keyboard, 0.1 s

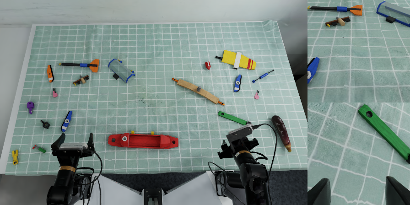R 312 816 152, 8 80 59, 89 -32 32, 49. L -297 806 164, 1 38 92, 100 -1 -1, 103. Camera 928, 0 93 36, 100 0 0

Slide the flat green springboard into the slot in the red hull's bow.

R> f2 s1 k1
